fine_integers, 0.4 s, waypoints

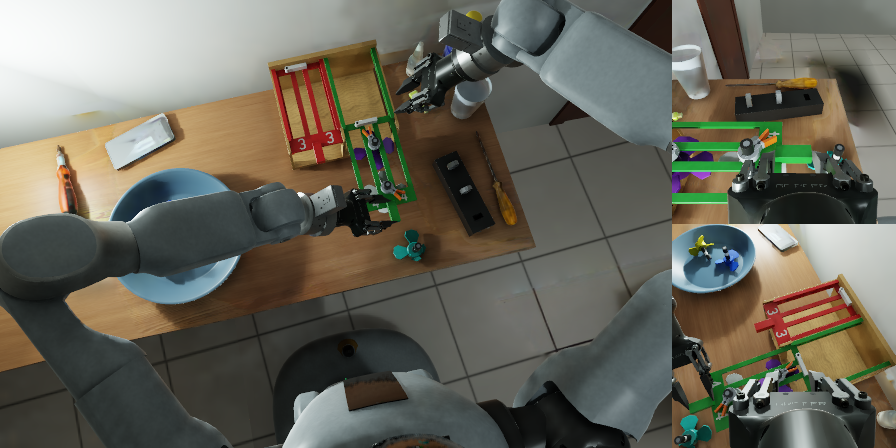R 563 -166 267, 15 48 -86, 95 -30 0, 36. L 392 -129 119, 4 -76 -64, -100 -5 0, 44. Camera 160 34 1109, 22 -4 -97, -19 -98 0
56309,-16592,26709,-22303,-16378,-6010,3566,39233,-12886,11894,17530,-16668,8193,4449

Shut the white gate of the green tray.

56220,-16550,26630,-22258,-16414,-5953,3600,40102,-12892,11915,17535,-16626,8084,0
